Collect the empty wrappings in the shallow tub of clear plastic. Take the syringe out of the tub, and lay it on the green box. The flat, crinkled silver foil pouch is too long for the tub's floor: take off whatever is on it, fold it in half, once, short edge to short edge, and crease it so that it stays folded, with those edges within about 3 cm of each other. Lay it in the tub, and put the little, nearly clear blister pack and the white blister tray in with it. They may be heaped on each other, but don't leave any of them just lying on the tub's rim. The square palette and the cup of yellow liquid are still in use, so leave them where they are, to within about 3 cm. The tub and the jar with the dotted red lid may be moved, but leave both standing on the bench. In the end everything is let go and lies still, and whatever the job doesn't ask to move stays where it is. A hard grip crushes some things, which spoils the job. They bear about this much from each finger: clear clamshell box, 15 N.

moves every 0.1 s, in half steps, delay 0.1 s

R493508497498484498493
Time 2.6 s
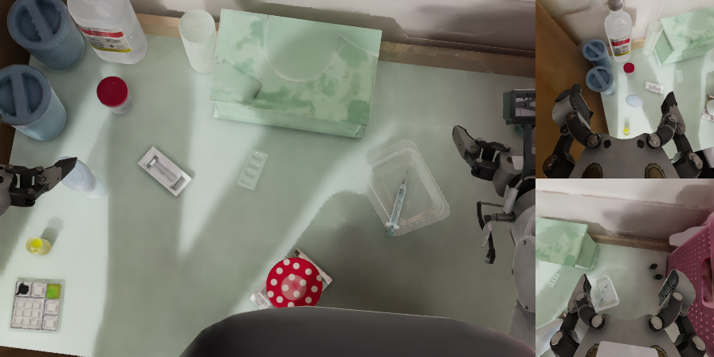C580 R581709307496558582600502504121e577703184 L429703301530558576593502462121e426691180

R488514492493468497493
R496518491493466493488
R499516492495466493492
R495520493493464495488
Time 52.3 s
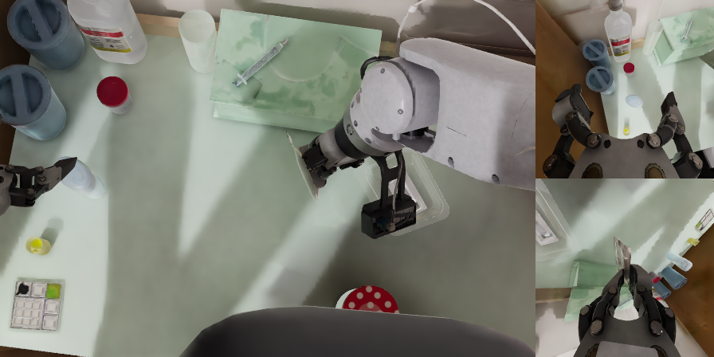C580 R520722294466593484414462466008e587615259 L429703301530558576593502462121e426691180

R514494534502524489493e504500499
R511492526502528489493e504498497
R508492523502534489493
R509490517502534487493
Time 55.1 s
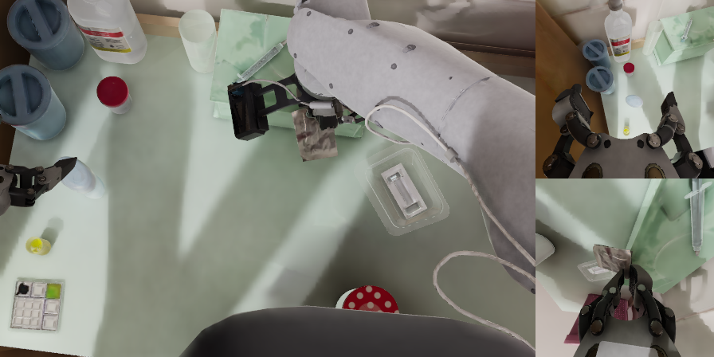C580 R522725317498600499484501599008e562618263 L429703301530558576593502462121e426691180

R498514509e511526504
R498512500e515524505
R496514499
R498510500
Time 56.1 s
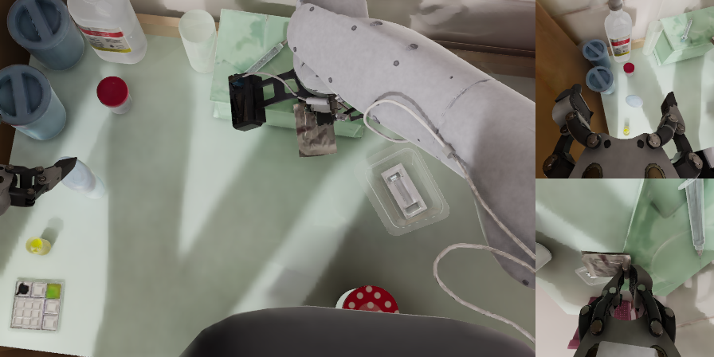C580 R522728318498600500488500599008e563623264 L429703301530558576593502462121e426691180

R500464502e516490499
R501476504e514496499
R496492503
hold
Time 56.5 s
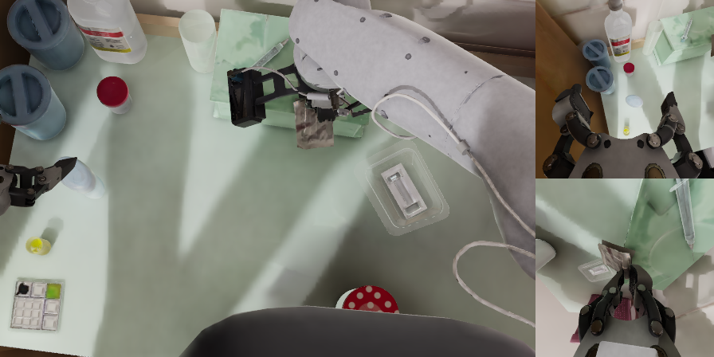C580 R522723318498600500488500599008e565621263 L429703301530558576593502462121e426691180

hold
hold
R497494472
R493492442
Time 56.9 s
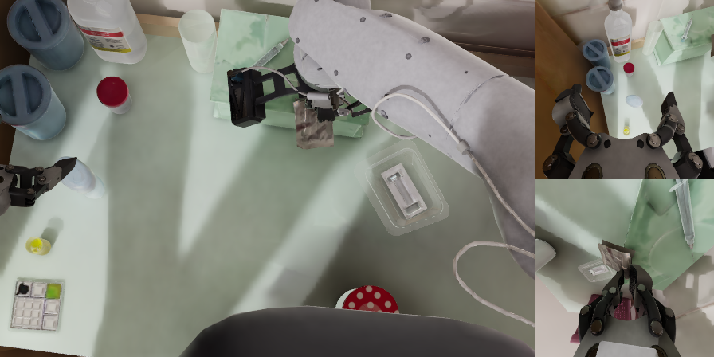C580 R522723318498600500489500599008e565620263 L429703301530558576593502462121e426691180

R492488424
R497490454
R517494460498494498493e536486495
R534500451500490500493e551484492
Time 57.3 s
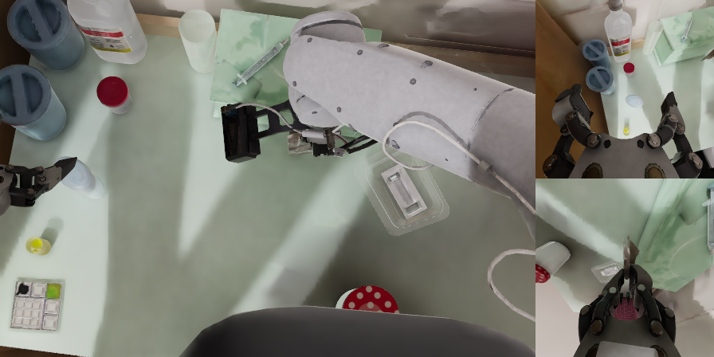C580 R521722306499600500488500599008e570613262 L429703301530558576593502462121e426691180

R534502443498490502493
R545504449500488500493
R557506457500486500493
R561508454498486500493
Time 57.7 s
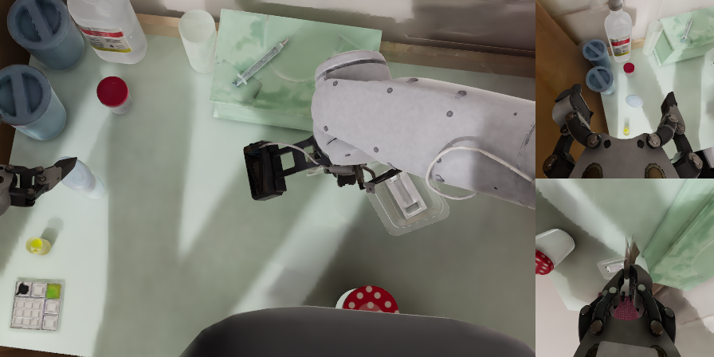C580 R529723296498600500479500598008e579610260 L429703301530558576593502462121e426691180

R541504470500492500493
R539504470500492500493e546502487
R550506462500488500493e558502483
R558510452498486500493
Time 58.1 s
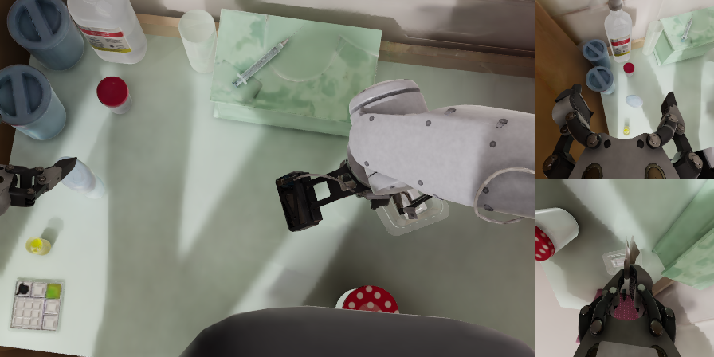C580 R538724289499600500470500595008e588609257 L429703301530558576593502462121e426691180

R538506466498492500493
R539506470500492500493
R548508464502486500493
R561512454498486500493
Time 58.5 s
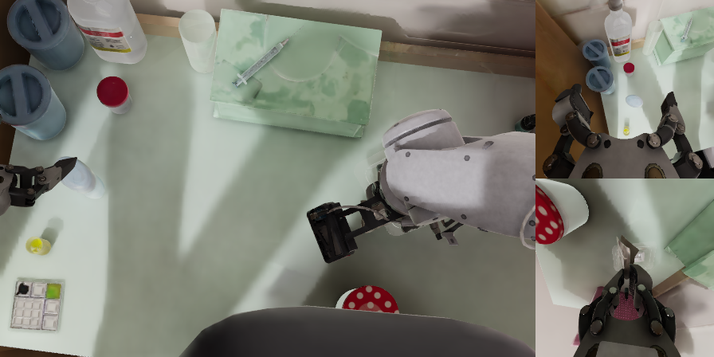C580 R547726282499600500461500592008e597609253 L429703301530558576593502462121e426691180

R537506471498494500493e543506478
R539514480500498500493e543516480
R550524483500494502493
R549526479
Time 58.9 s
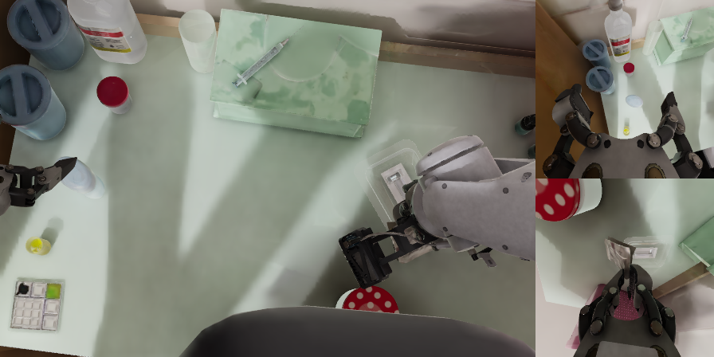C580 R556729277499600500455500589008e605610249 L429703301530558576593502462121e426691180

R536530499
R530536517
R510532541
R486526556
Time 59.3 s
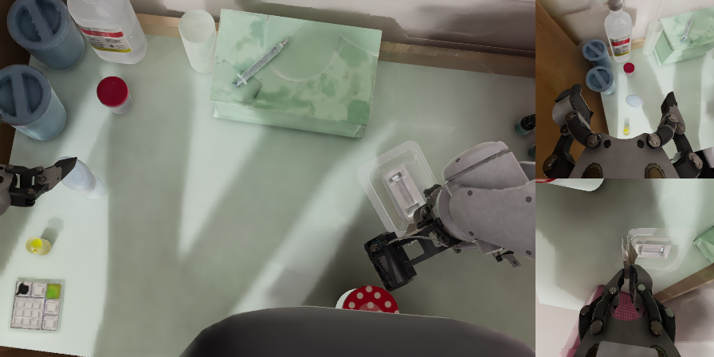C580 R563735278499600499455500589008e609614248 L429703301530558576593502462121e426691180

R469522565
R467524563
R468528557
R472528548
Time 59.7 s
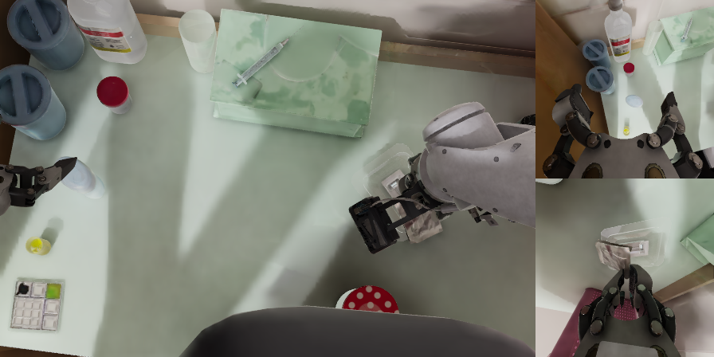C580 R559740290499600499455501589008e602619254 L429703301530558576593502462121e426691180

R483520530
R486518523
R488520521
R488520521
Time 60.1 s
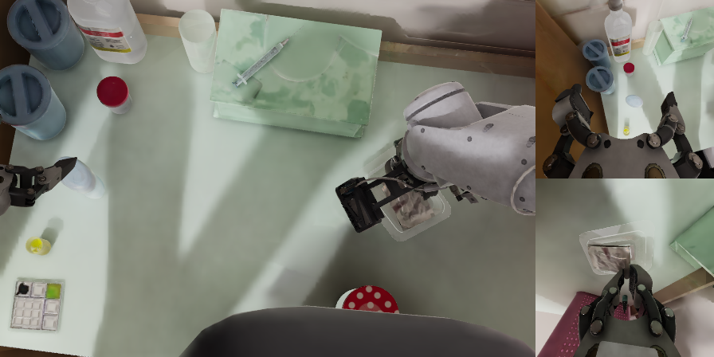C580 R555744296499600499455501589008e596624258 L429703301530558576593502462121e426691180

R491514516
R492512512
R493512507
R495514507
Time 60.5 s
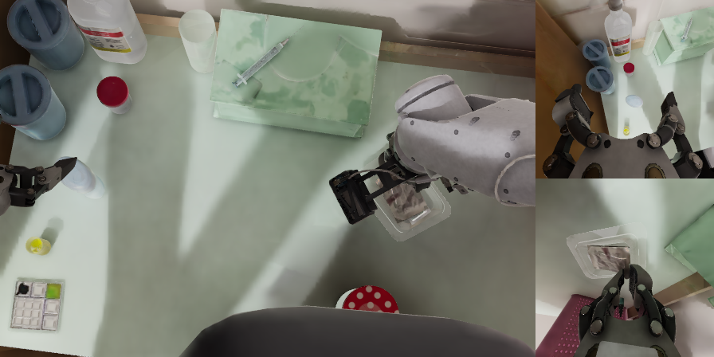C580 R554747299499600499455501589008e593627259 L429703301530558576593502462121e426691180

R495512507
R495512507e481502508
R495508507e481498508
R499504506
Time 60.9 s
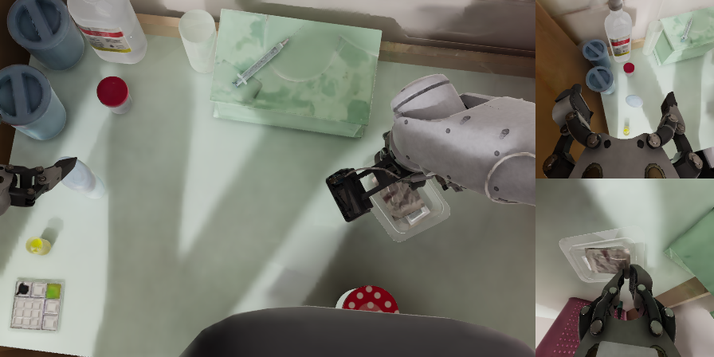C580 R553750300498600498455501589008e591629260 L429703301530558576593502462121e426691180

R501500504
hold
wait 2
R500498500500498500514
R500498500500498500513
